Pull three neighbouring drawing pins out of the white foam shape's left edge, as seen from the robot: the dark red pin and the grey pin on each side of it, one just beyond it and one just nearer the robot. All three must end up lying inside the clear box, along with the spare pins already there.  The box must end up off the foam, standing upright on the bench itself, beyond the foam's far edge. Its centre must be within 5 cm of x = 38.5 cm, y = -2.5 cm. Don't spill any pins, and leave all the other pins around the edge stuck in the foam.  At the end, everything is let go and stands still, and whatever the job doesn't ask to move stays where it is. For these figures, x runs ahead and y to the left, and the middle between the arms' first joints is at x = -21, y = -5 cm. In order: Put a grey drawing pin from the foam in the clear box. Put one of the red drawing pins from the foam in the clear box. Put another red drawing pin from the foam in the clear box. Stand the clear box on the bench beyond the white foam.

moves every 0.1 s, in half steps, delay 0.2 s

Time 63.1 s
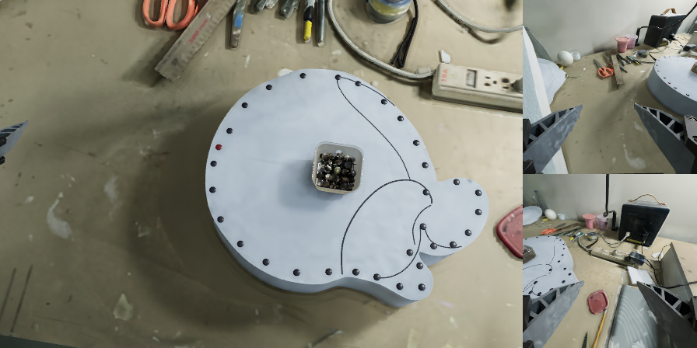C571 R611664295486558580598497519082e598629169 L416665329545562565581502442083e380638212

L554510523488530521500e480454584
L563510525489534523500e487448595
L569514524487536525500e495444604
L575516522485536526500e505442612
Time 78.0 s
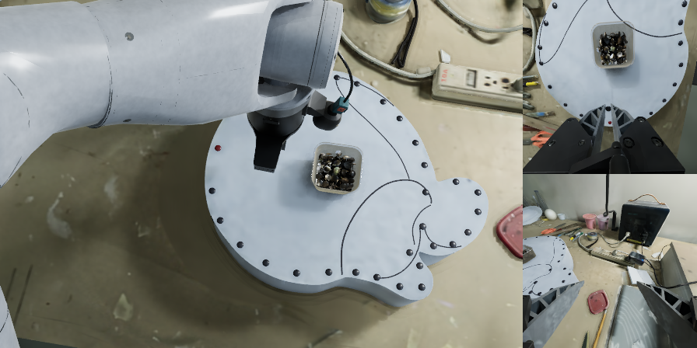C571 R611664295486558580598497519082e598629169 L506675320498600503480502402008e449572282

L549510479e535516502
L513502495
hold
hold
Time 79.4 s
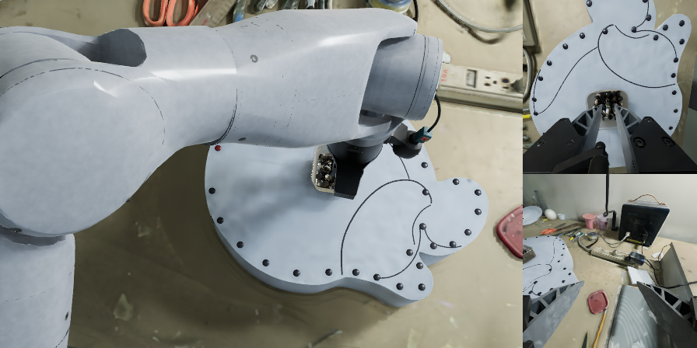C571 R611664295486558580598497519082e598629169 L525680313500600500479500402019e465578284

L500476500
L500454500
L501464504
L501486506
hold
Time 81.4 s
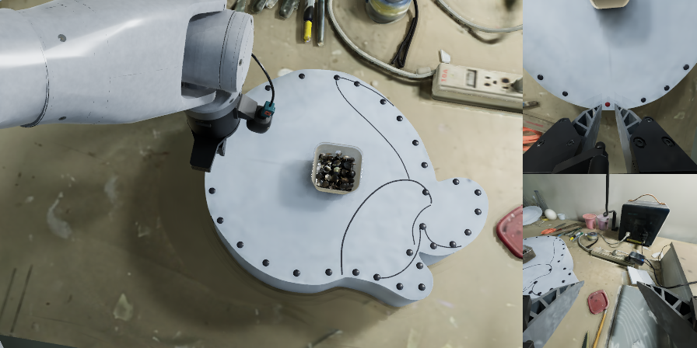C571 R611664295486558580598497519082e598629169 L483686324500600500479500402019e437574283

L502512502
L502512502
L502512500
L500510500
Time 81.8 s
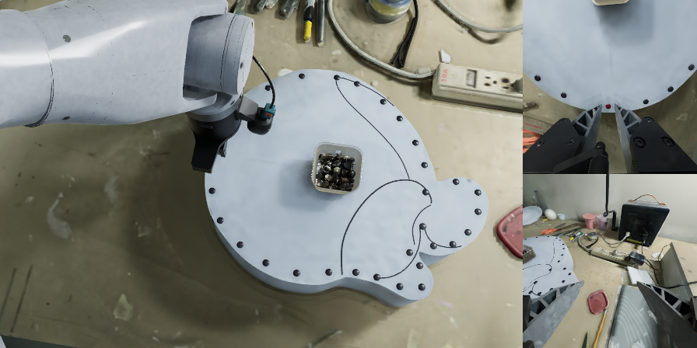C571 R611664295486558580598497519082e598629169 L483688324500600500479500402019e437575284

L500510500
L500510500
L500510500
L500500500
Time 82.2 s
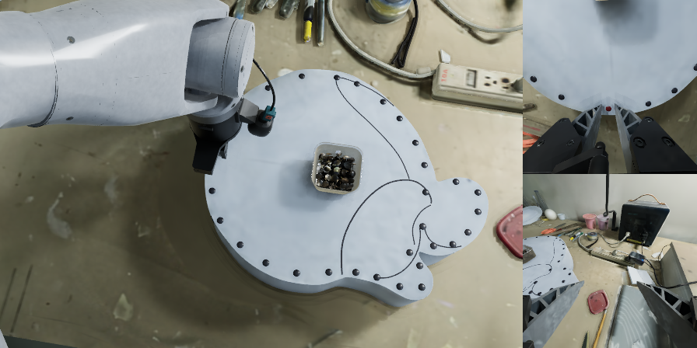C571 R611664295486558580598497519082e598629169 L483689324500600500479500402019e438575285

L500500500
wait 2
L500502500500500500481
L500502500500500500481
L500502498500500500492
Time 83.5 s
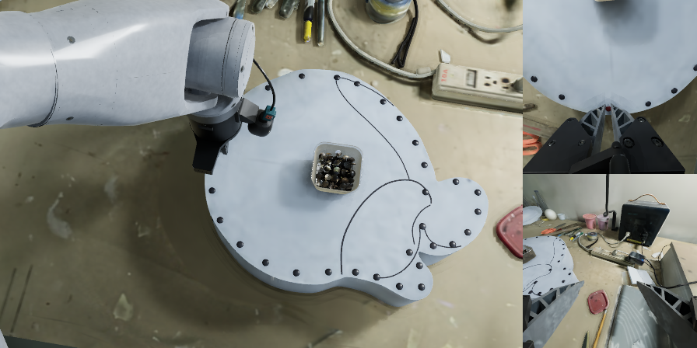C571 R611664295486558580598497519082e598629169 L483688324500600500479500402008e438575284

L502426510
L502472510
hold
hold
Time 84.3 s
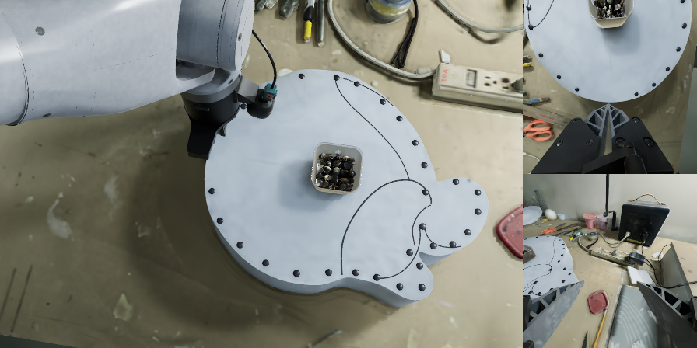C571 R611664295486558580598497519082e598629169 L483675324500600500479500402000e436569278

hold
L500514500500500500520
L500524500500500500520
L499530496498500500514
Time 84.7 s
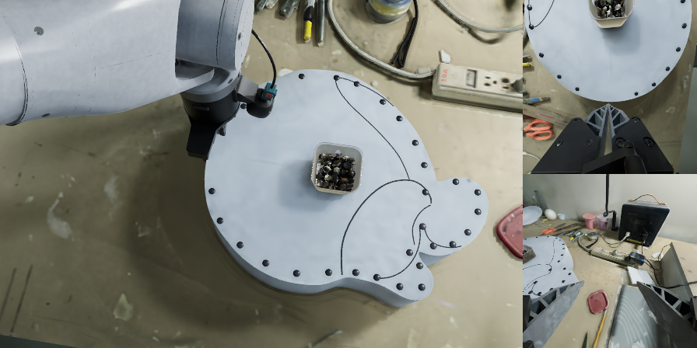C571 R611664295486558580598497519082e598629169 L483675324500600501479501402003e436569279

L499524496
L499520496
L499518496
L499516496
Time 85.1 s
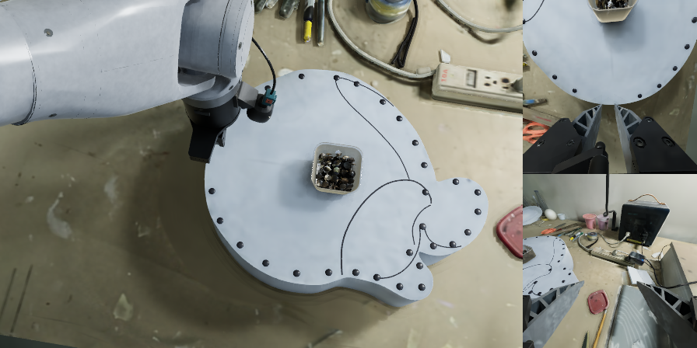C571 R611664295486558580598497519082e598629169 L483680324501600501479501402019e436571280

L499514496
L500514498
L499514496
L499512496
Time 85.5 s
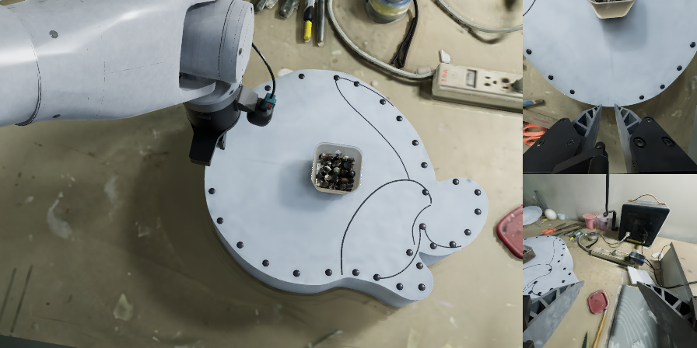C571 R611664295486558580598497519082e598629169 L483682324500600501479501402019e437572281

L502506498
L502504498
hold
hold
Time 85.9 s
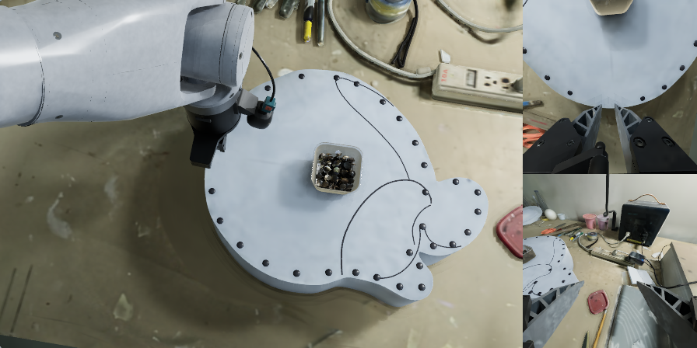C571 R611664295486558580598497519082e598629169 L483683324500600500479501402019e437573282

L500504502498502498500e498504502
L500506508495504489500e483512508
L496508519490508476500e459522511
L485510524489510468500e443532513
L471514527488510466500e433540511
L458518522488512466500e430546509
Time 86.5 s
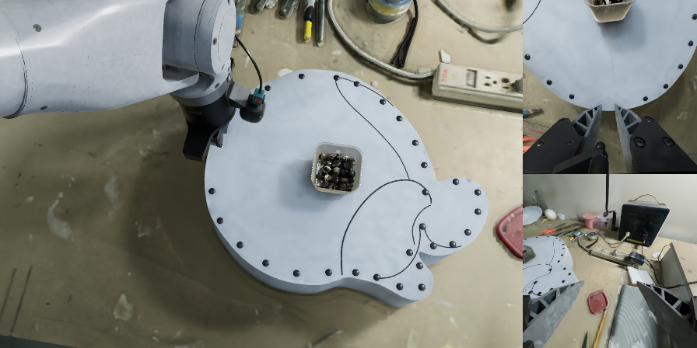C571 R611664295486558580598497519082e598629169 L483684326512599495473499404019e432576283

L446522516491512469500e431548505
L443522509492510473500e440544499
L449518503493506479500e454536498
L463514500495504489500e471522498
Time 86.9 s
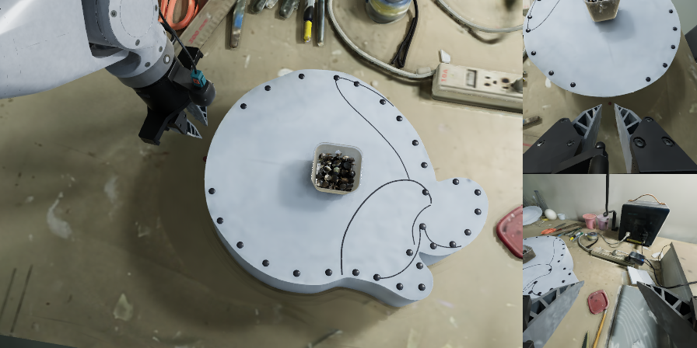C571 R611664295486558580598497519082e598629169 L475687330534593486462500407019e419584285

L484508500e487510499
L496502501
hold
hold
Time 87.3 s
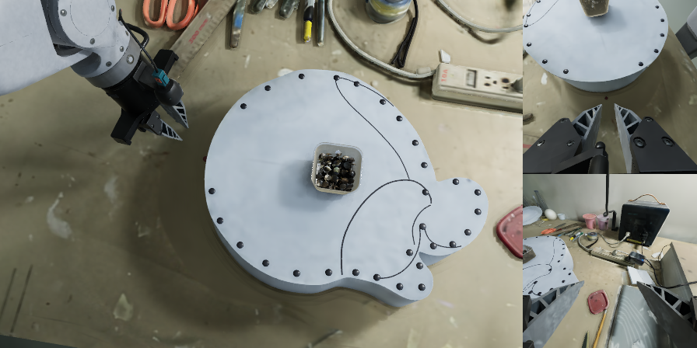C571 R611664295486558580598497519082e598629169 L469690330540590482460500408019e414588285

hold
L508524500501500504500e512506510
L528576498505498511500e540520532
L544618488506500517500e562534548
L540604477504504516500e554534541
L520550481500504508500e527518519
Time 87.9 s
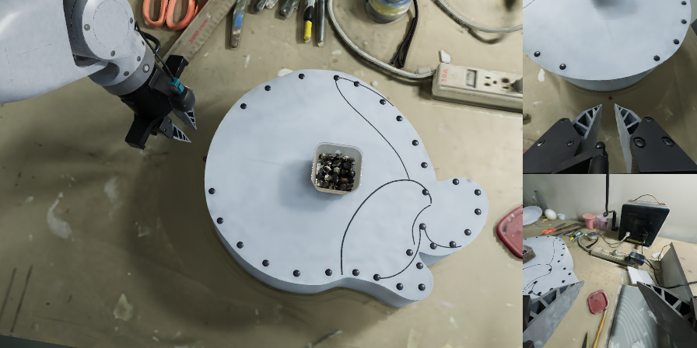C571 R611664295486558580598497519082e598629169 L473699331536592486462501408019e417590288

L506512492
hold
hold
hold
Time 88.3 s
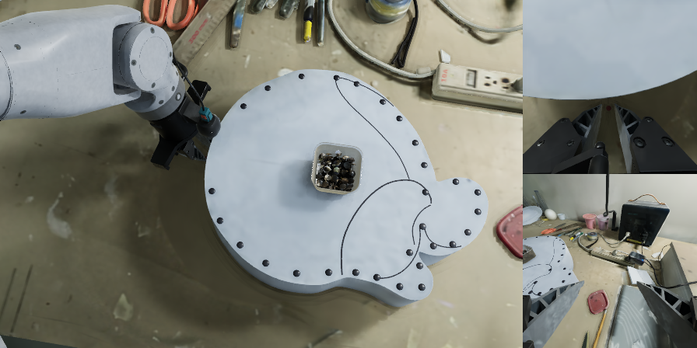C571 R611664295486558580598497519082e598629169 L476709328531594486460500408019e424594292

hold
L500504500
L500508500
L500510500
L502510500
L502510500
L502510500
L500510500
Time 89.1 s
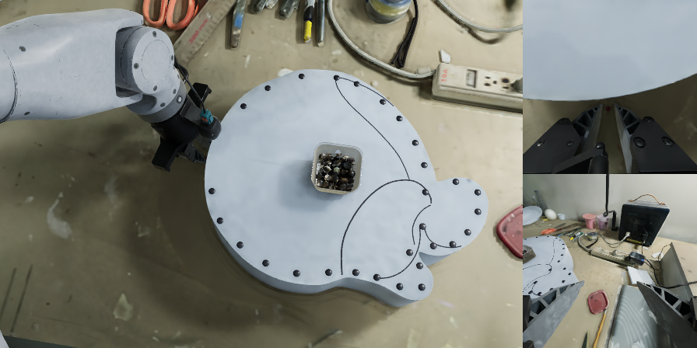C571 R611664295486558580598497519082e598629169 L476710328531594486460500408019e424595293

L502510500
L502510500
L500510500
L500510502
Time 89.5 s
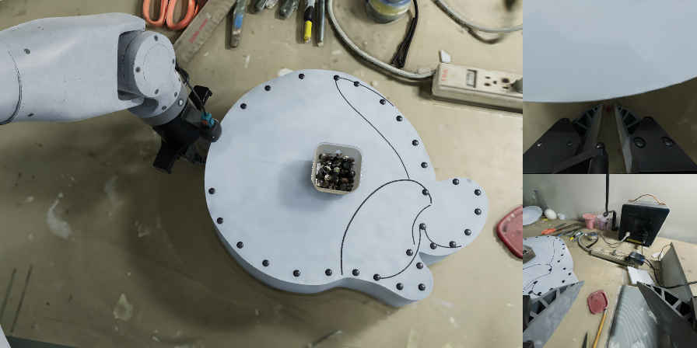C571 R611664295486558580598497519082e598629169 L476713328531594486460499408019e424596293

L500510500
L500500500
L500500500
hold
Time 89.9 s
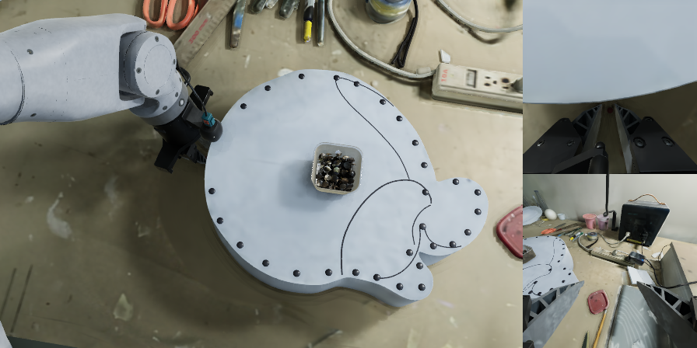C571 R611664295486558580598497519082e598629169 L477713329531594487460500408019e425597294

hold
L500500500500500500480
L500500500500500500481
L500500500500500500492
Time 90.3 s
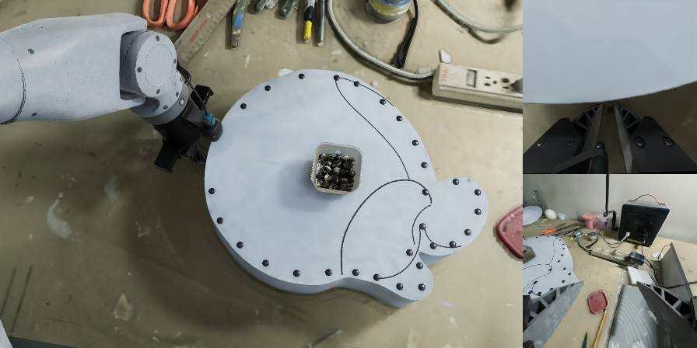C571 R611664295486558580598497519082e598629169 L477713329531594486460500408014e425597294

hold
hold
hold
hold
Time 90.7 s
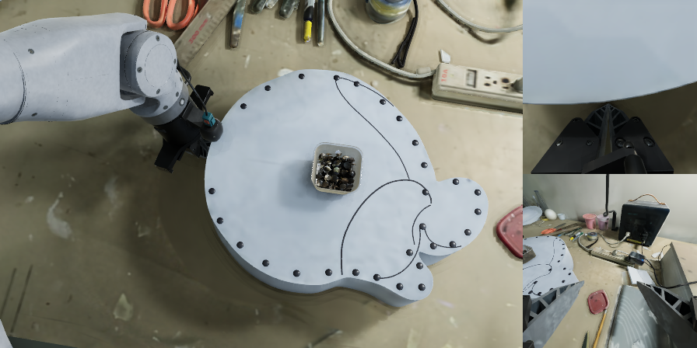C571 R611664295486558580598497519082e598629169 L477713329531594486460500408000e425597294

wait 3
L498488500500500500520
L496478501500500500520
L489476505502486508514
L481480506504474516500
L477486505504472518500
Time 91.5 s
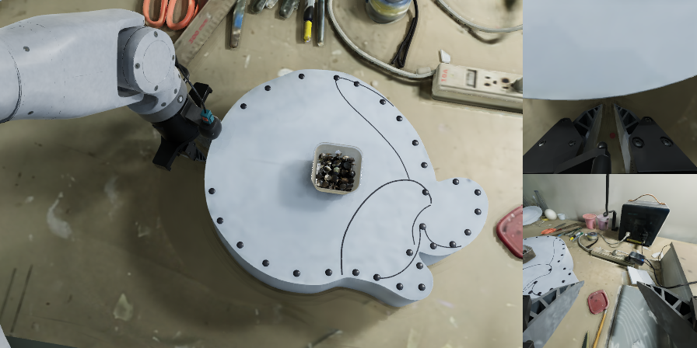C571 R611664295486558580598497519082e598629169 L476711329530595487462499408018e424595293

L475490506504474516500
L484496502502484510500
L486498503502486510500
L484498504502484510500
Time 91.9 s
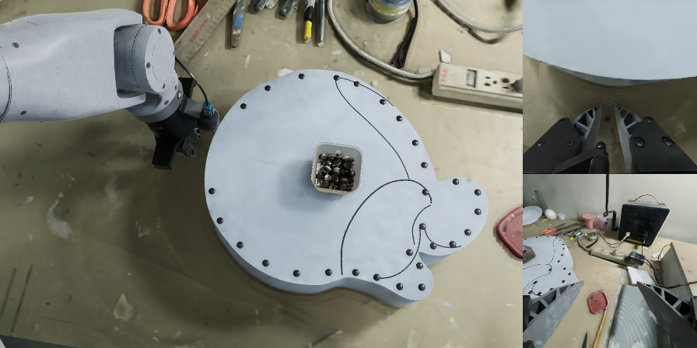C571 R611664295486558580598497519082e598629169 L471709331521598494480498402019e424591291

L486498503502486508500
L490498500502488508500
L494498499501494504500
L496498501501492506500
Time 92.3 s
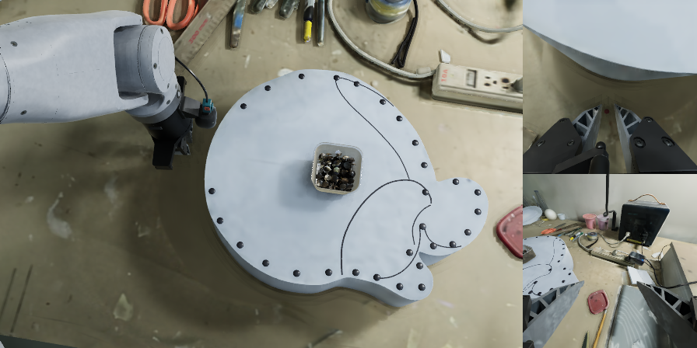C571 R611664295486558580598497519082e598629169 L468709331515599497492498400019e425590291

L492500502502486508500
L492498502502486510500
L494498501502488508500
L500498502503494503500
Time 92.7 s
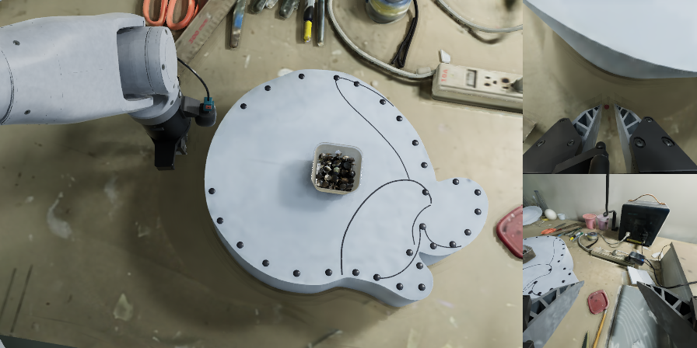C571 R611664295486558580598497519082e598629169 L466709331510600499500499400019e425589291

hold
hold
hold
hold
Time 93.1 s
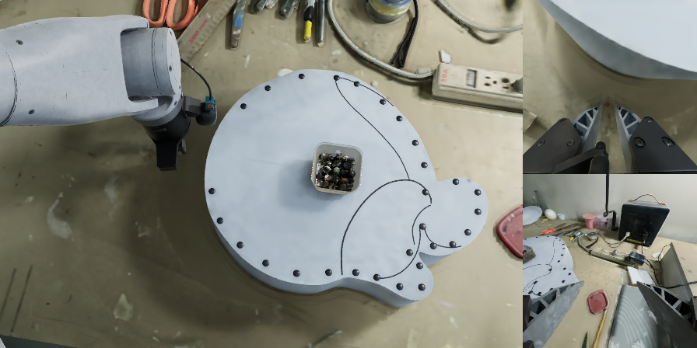C571 R611664295486558580598497519082e598629169 L466709332507600500504500400019e426589291

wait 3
L500502500
L498508502
L498510502
L500510502
L500510502
L500510502
L500512502
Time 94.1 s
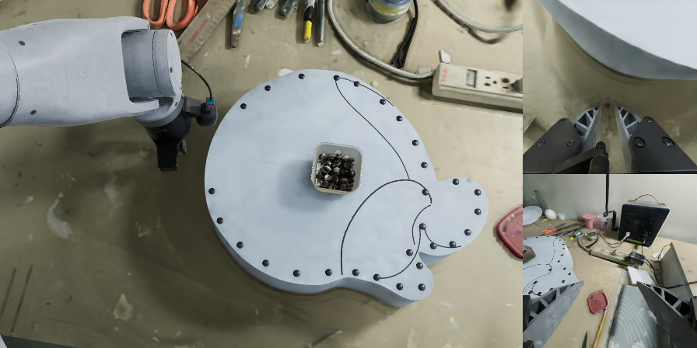C571 R611664295486558580598497519082e598629169 L466710332507600500505500400019e426590291

L500510502
L500510502
L500510502
L500510502
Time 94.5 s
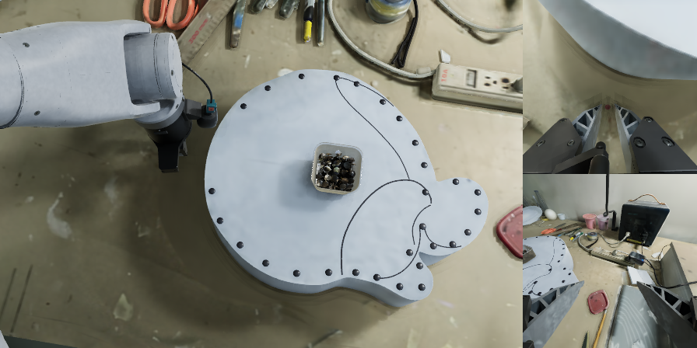C571 R611664295486558580598497519082e598629169 L466712332507600500505500400019e426591292

L500510502
L500510502
L500510500
L500500500
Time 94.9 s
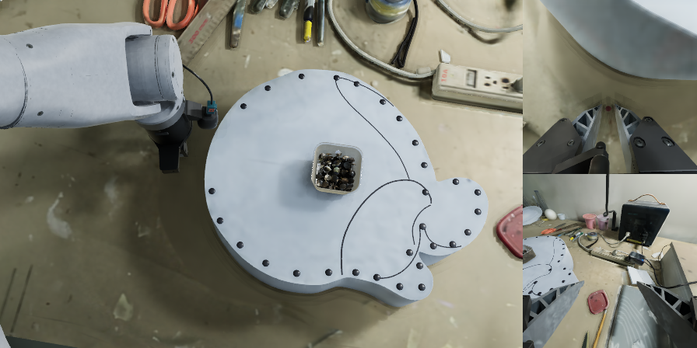C571 R611664295486558580598497519082e598629169 L466713332507600501505500400019e427592292

L500500500
hold
hold
L498502500500500500487
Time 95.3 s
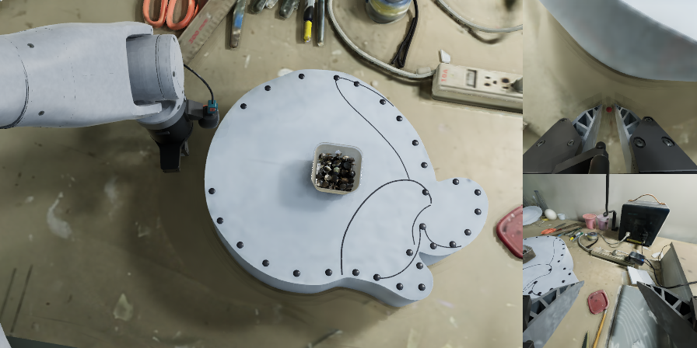C571 R611664295486558580598497519082e598629169 L466713333507600501504500400019e427592292

L498502500500500500487
L500502500500500500494
hold
hold
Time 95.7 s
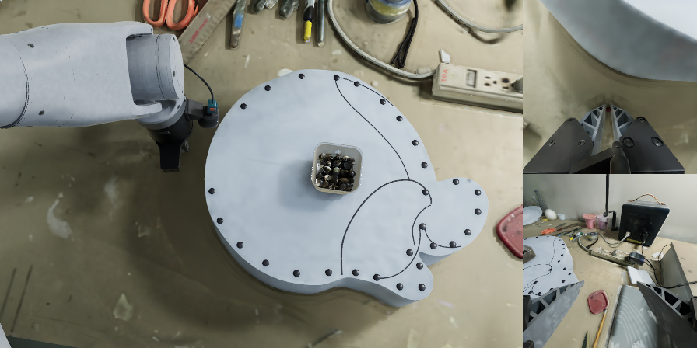C571 R611664295486558580598497519082e598629169 L466713333507600501504500400008e427592292

hold
L500488500
L500476500
L500436502
L498406500
L507388505504508501500
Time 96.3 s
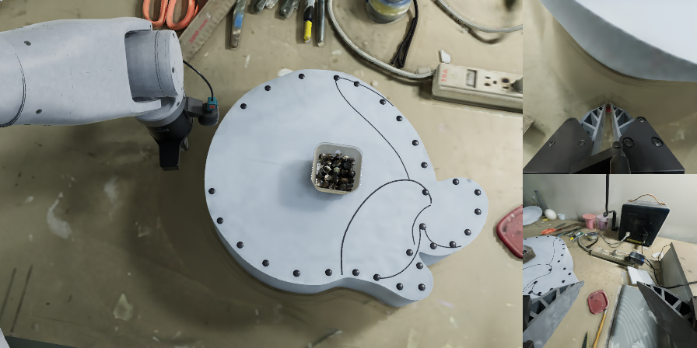C571 R611664295486558580598497519082e598629169 L466710332507600500504500400008e427589291

L515386501503518503500
L533392493503524505500
L549398491504528507500
L535440492503518505500
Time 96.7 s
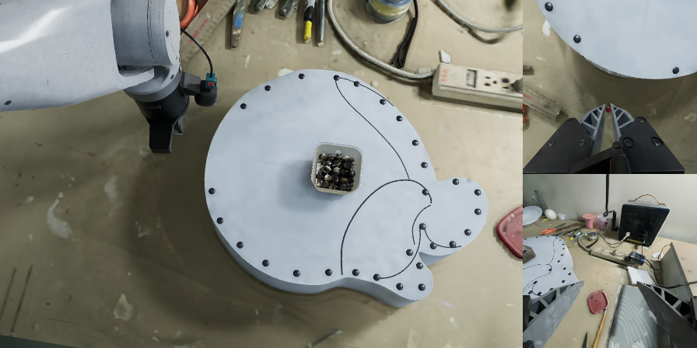C571 R611664295486558580598497519082e598629169 L468689331505600499496499400008e426579284

L513478503504506501500
hold
hold
hold
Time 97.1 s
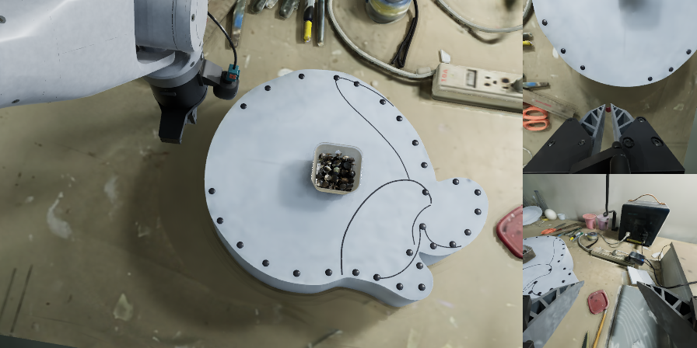C571 R611664295486558580598497519082e598629169 L473679330502600501486501401008e432572280

L523494501e515498501
L580486499504502501500e553496509
L652480484507506503500e600496515
L702486449503510503500e632504511
L712500412499514504500e639514506
L681512394495514503500e620520498
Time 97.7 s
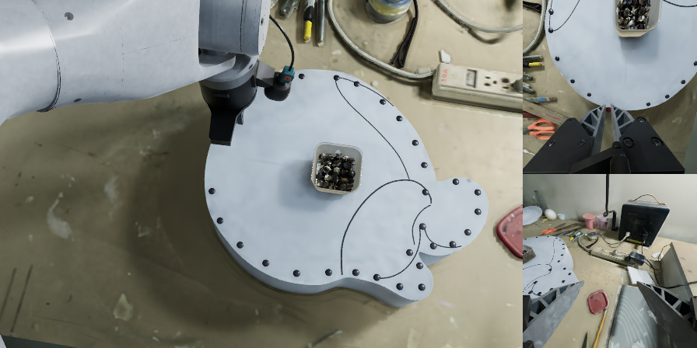C571 R611664295486558580598497519082e598629169 L494676328501600503486503401008e443572282

L617512416494510501500e579516495
L547506463e534508496
L511502493
hold
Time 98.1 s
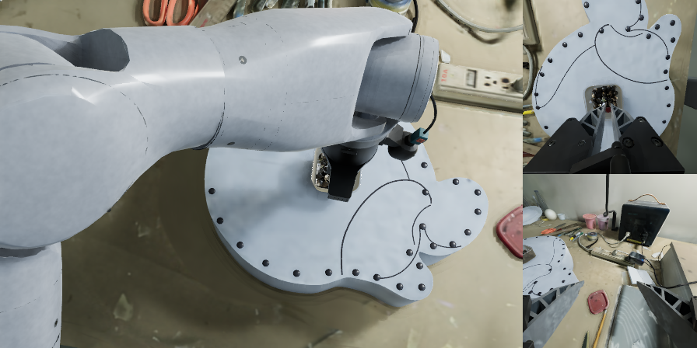C571 R611664295486558580598497519082e598629169 L523677311500600500478500402008e463575282

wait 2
L502512500
L502522500
L500518498
L498506498498500500513e510496492
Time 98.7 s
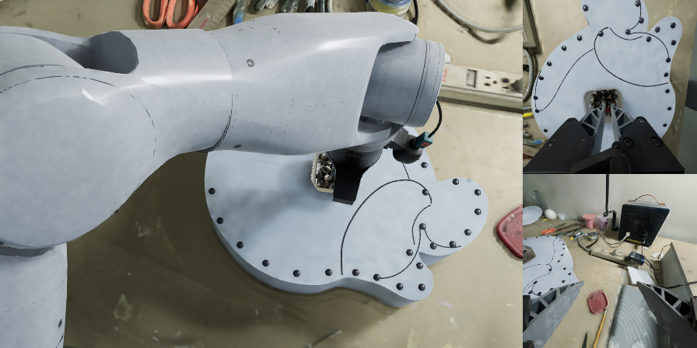C571 R611664295486558580598497519082e598629169 L524679311500600501478500402008e464575282

L500502498500500500513e508492490
L498498502502500500509
hold
hold
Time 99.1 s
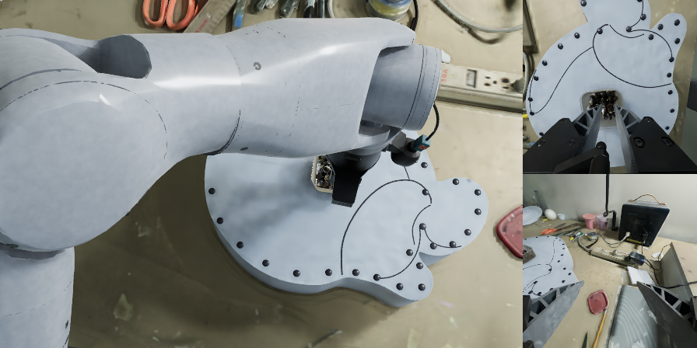C571 R611664295486558580598497519082e598629169 L524681311500600500479500402019e466575282

hold
hold
L500490500500500500506
L500482500500500500506
L501486504497498486540
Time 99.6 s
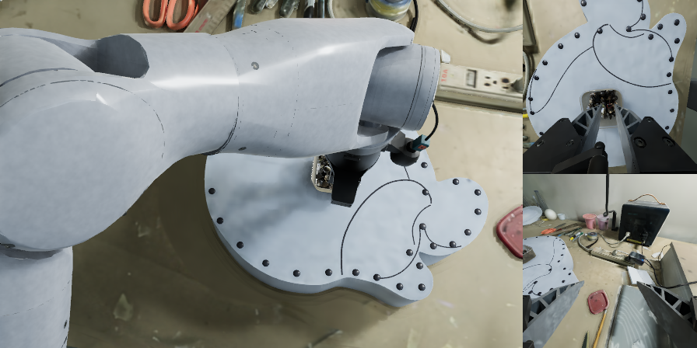C571 R611664295486558580598497519082e598629169 L524680311500600500479500402021e465575282

L500494508495494470540e439492512
L493500506494492464540e422498516
L491500504493492467525
L493500504492492465512
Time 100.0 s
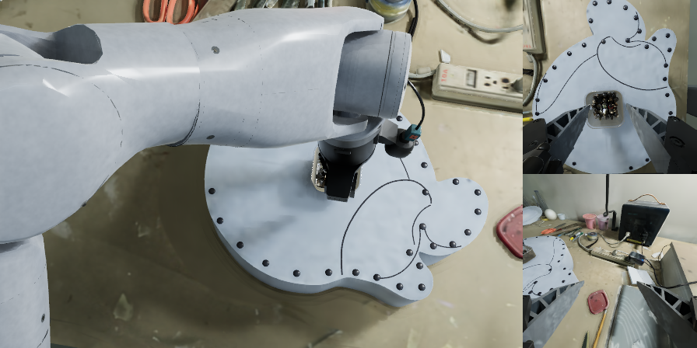C571 R611664295486558580598497519082e598629169 L525678312514599498480501402064e457574283

L493502506492492465500
L493502504492492465500
L493502506492492465500
L492504502494494481500
